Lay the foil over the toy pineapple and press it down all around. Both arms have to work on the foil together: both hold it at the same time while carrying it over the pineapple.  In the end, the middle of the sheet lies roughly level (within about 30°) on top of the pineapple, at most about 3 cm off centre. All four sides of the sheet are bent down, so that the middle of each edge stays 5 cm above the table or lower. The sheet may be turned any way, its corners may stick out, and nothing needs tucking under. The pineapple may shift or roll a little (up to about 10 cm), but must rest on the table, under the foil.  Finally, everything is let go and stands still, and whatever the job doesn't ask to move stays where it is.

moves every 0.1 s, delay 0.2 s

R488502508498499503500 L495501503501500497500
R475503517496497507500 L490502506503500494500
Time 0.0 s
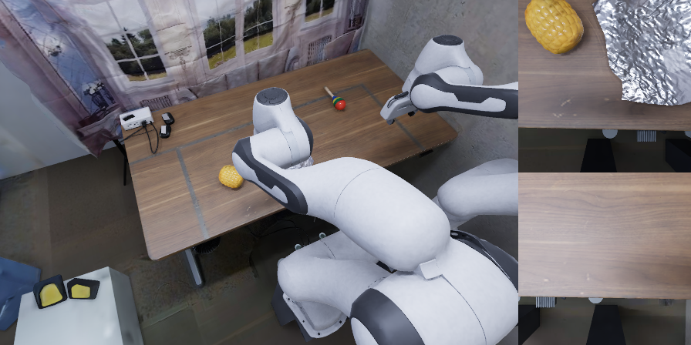C559 R621681414501600498591500542078e666594311 L505680363501600502591498542078e552594258

R480503516497498505500 L491502506502500495500
R482504515497499504492 L493502507502500495500
R477503514497498506492 L493500508503501493500
R469505519496497508500 L488501508504501492500
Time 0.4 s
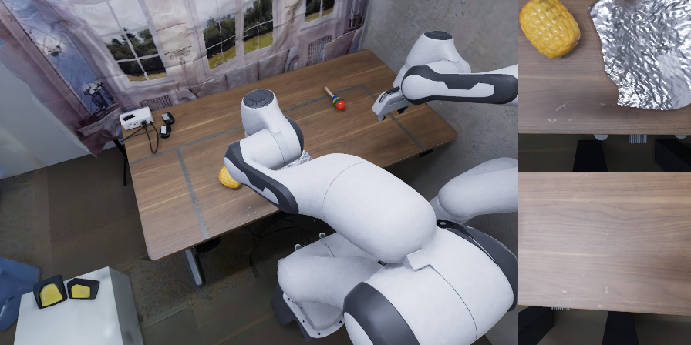C559 R613683419495600494589507544073e663590321 L502681365508600505590491542078e549593260

R470509522495497508496 L486503509503500492495
R472508519496497508495 L489502510503500492495
R472507517496497507500 L488502510503500492500
R471510517496497507500 L488501509504500492500
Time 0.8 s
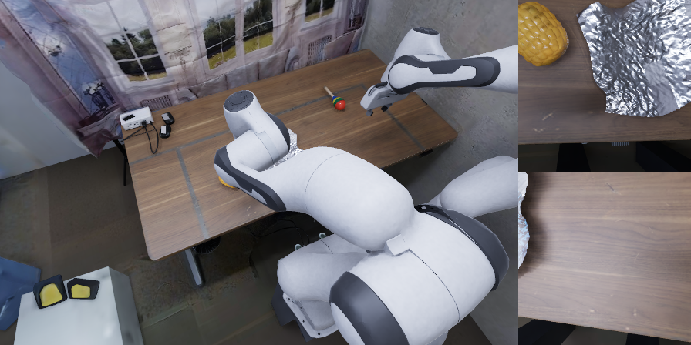C559 R602685426485598488586519547062e658588333 L497681368518598510589479541072e544591265

R470512517495497508495 L489501509504501492500
R472512517496498508495 L488502508503501492500
R471513515496498507500 L487502509503500492500
R471514514496497507500 L488501510504500492500
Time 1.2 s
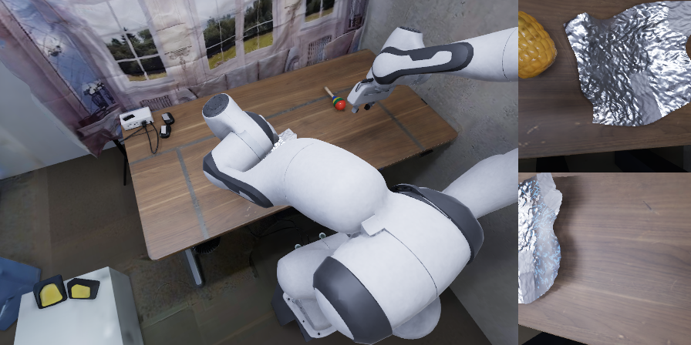C559 R590690433475595481581531549058e651588346 L492682371529594515586467539071e539589271

R472515513496497507500 L489501509504501492500
R472517512497498506493 L488502509503501492495
R472518510497498506493 L487502510503500492495
R472518509497498506500 L487502510503500492500
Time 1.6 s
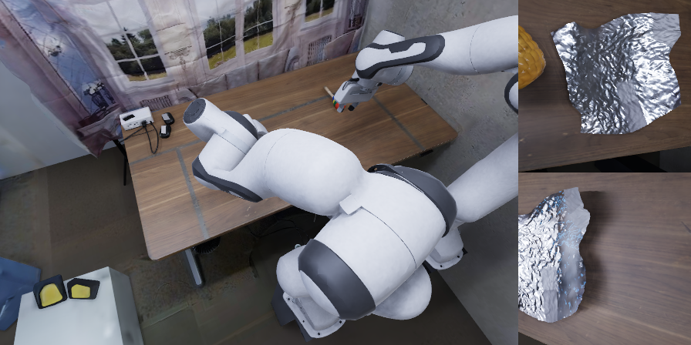C559 R578696438467591475576542550055e642590358 L487683375540590519582456537071e534588278

R473521508497498506500 L488501509504500492500
R474522506497498506500 L488501509504501492500
R474522503497498505500 L488501509503501492500
R475523502498499505496 L487502509503500492500
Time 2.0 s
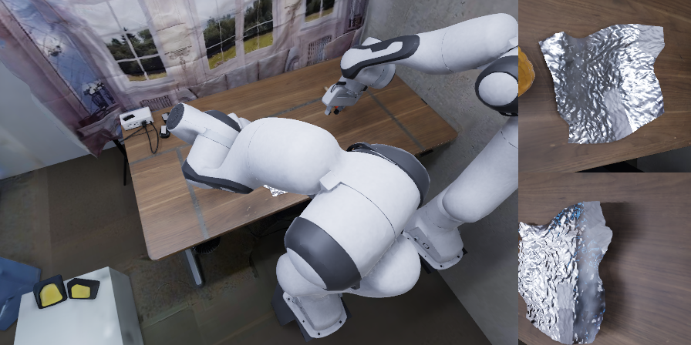C559 R567704440460587470571550550051e634594367 L482683378550583524576445535065e530588286

R475524499498499504500 L487501510504500492500
R477525498498499504500 L488502508504500492500
R480526496499499503500 L488501508503501492496
R484523496499499503500 L489501507503501493500
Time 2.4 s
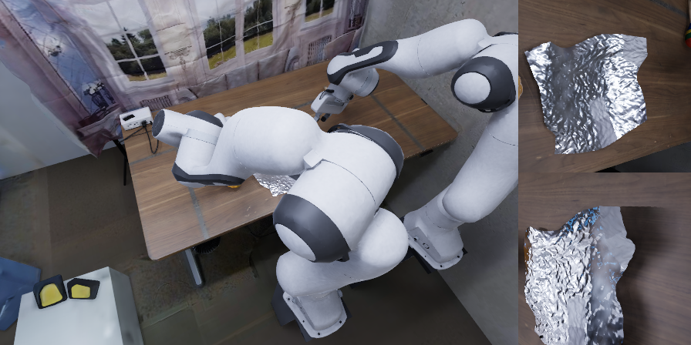C559 R557714440456583465566556550045e627600375 L477684381559576528569435531065e525589295

R487520494 L490501506502500495500
R489516497 L493501505502500496500
R493510499 L496500503502500497500
R495508498 L496500503
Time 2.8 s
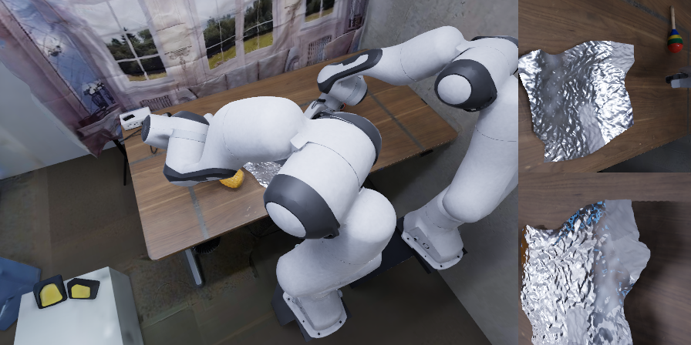C559 R551723438454581463564559550046e622604380 L473685384565569530563428529059e522590303

R496508498500500501500 L496500502501500498500
R496509497 L497500503
R497509498 L496501502501500498500
R497507499 L497501502
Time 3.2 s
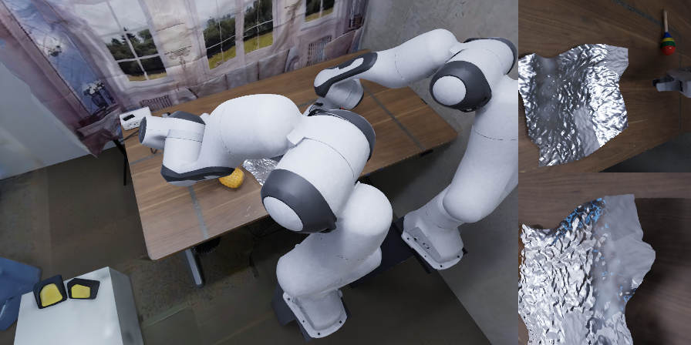C559 R549726436453580463563559550046e621606381 L472685385567567531561426527059e521591306

R496507499 L497500501501500498500
R496507498 L497500502
R497505499 L498500502500500498500
R499503500
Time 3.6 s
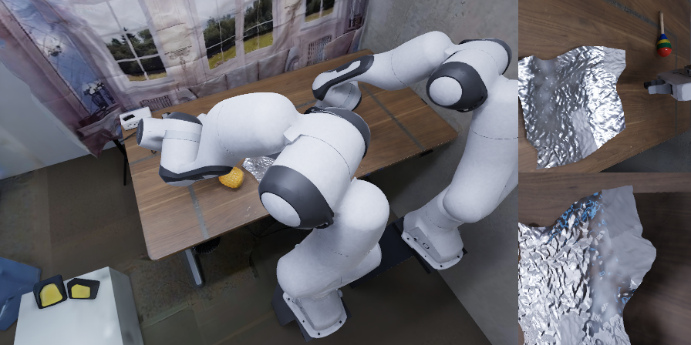C559 R548729435453580463563560550046e619607382 L471685385569565532559424527059e520592308

hold
hold
hold
hold
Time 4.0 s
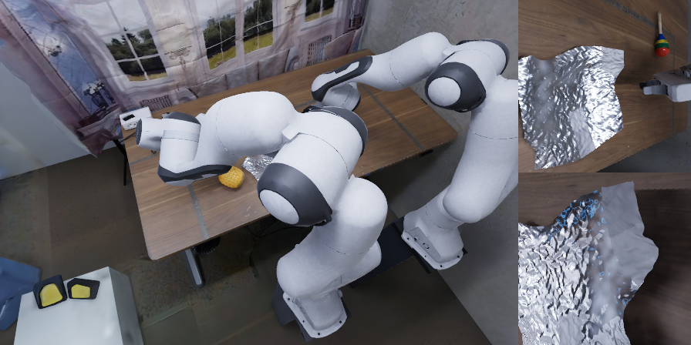C559 R547730435453580463563560550046e618608383 L471685386570564532559423527059e519592309

R494510496499500501500
R488520491
R484527489
R486523491
R489515493
R495506497
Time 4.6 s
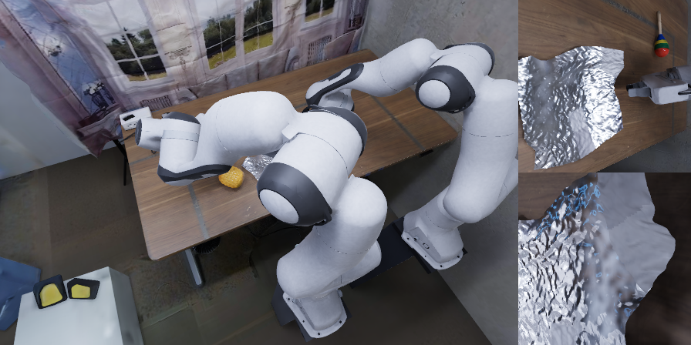C559 R543739431453580462563560549046e615612385 L470685386570564532558423527059e519592309

R495506497
R494507497
R494510496
R495509497
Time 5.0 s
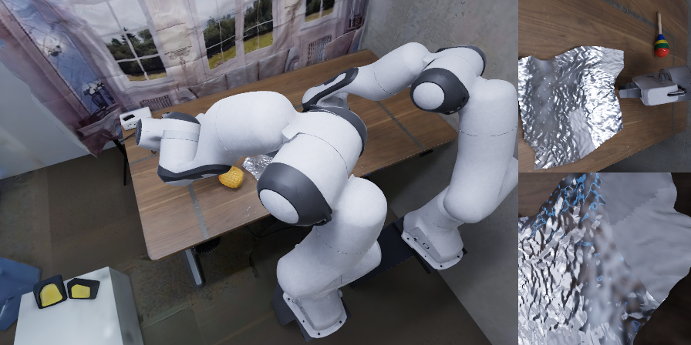C559 R540742429452580462563561549046e613614386 L470685386570564532558423527059e519592309

R496505498
R497502499
R497504498
R497505498
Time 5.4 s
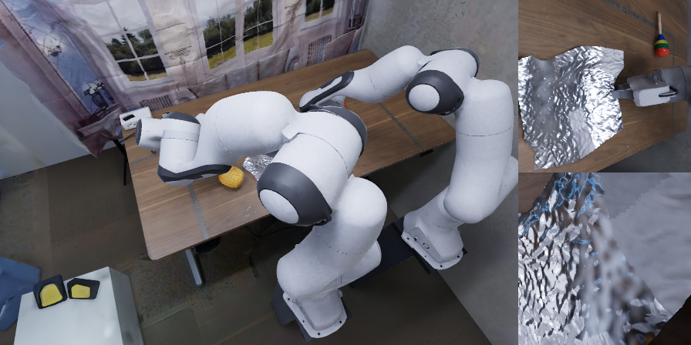C559 R539745428453580462563561549046e611616387 L470685386570564532558423527059e519592309

R496507497
R497504499
R498501500
hold
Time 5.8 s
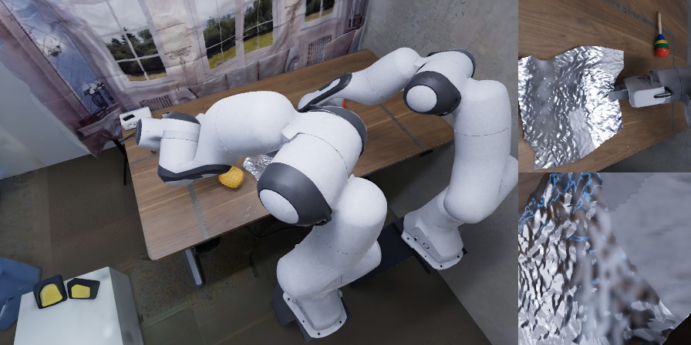C559 R538747427453580462563561549046e610617388 L470685386570564532558423527059e519592309

R500500500500500500460
R500500500500500500460
R500500500500500500471
R500500500500500500493
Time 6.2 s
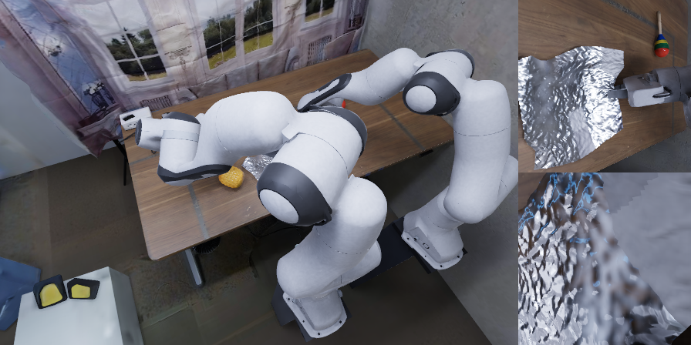C559 R537747427452580463563561549019e610618388 L470685386570564532558423527059e519592309

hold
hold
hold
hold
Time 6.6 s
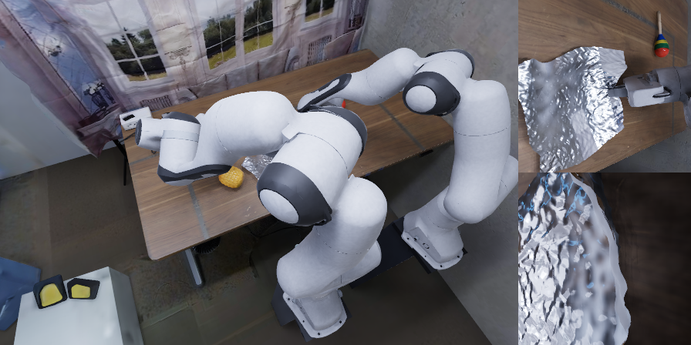C559 R537747427452580463563561549002e610617387 L470685386570564532558423527059e519592309

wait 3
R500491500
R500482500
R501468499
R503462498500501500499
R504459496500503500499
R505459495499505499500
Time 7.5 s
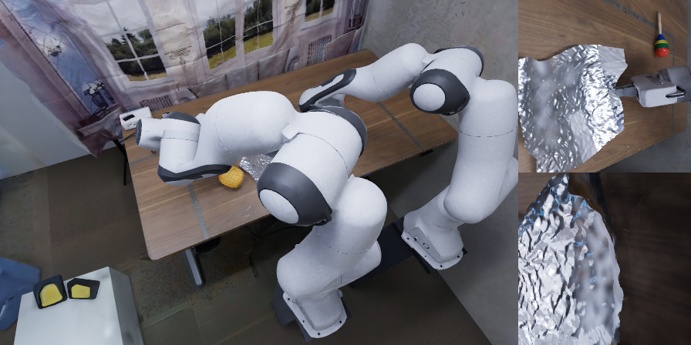C559 R537738427452579463562561549001e613613384 L470685386570564532558423527059e519592309

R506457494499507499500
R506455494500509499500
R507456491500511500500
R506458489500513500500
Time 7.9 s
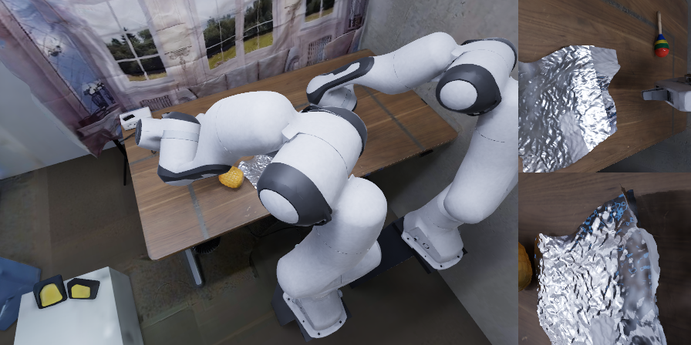C559 R538720426448579467567561543000e621602375 L470685386570564532558423527059e519592309

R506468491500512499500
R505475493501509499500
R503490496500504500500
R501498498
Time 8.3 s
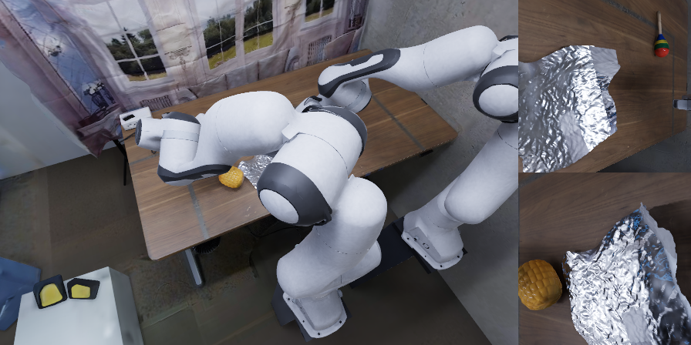C559 R540704423444579476573561531000e629594364 L470685386570564532558423527059e519592309

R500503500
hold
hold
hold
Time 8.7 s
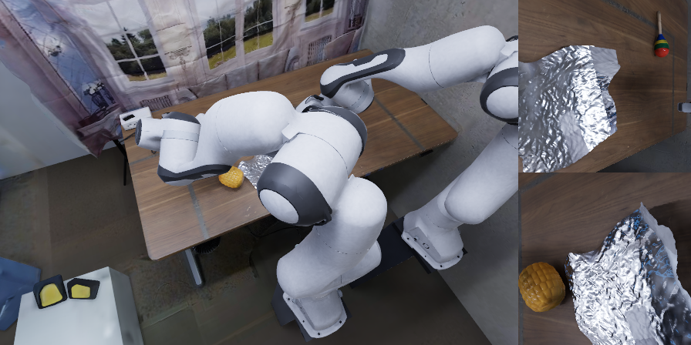C559 R541703422443579478574561529000e630593362 L470685386570564532558423527059e519592309

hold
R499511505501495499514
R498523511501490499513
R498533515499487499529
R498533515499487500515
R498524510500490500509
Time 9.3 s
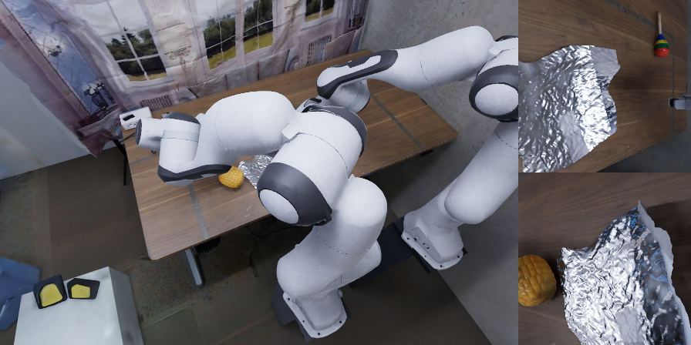C559 R540709425446580473571560537019e627596367 L470685386570564532558423527059e519592309

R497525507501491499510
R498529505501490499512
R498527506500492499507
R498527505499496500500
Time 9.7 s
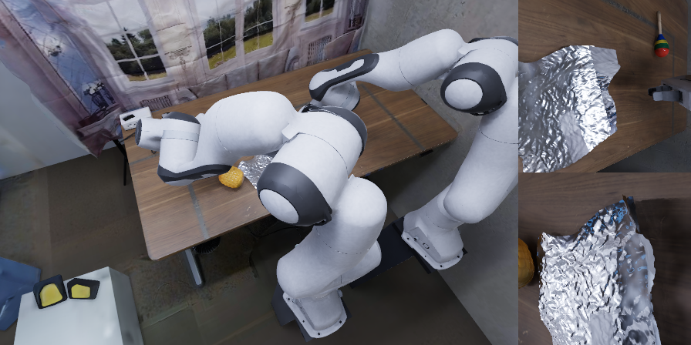C559 R540721428451580465564560548039e621603376 L470685386570564532558423527059e519592309

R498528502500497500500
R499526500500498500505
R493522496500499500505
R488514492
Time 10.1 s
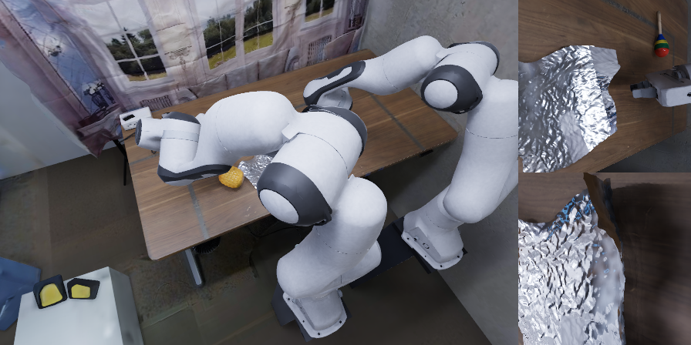C559 R540734430455580461561560552043e616610383 L470685386570564532558423527059e519592309

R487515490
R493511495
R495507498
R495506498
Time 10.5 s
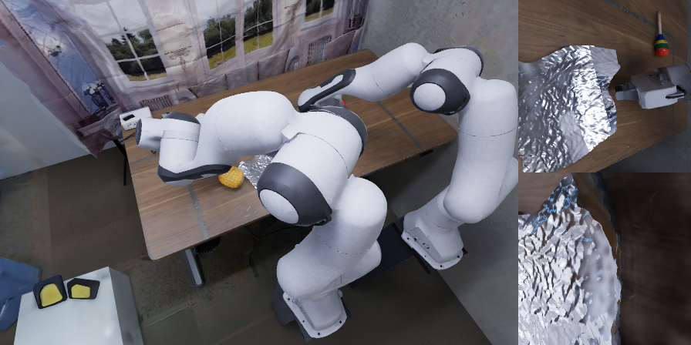C559 R536741426455580461561560552046e612614386 L470685386570564532558423527059e519592309

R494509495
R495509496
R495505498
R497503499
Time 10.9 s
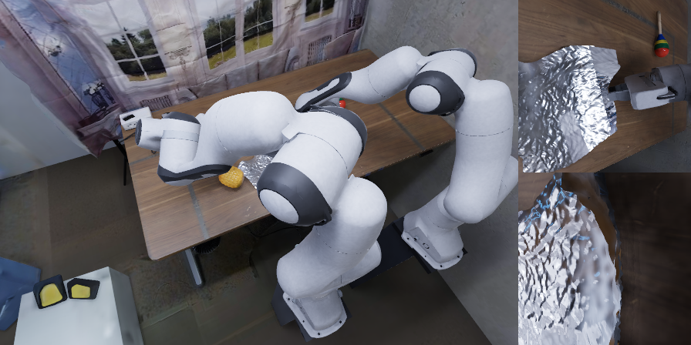C559 R534744425455580461561560552046e611616387 L470685386570564532558423527059e519592309

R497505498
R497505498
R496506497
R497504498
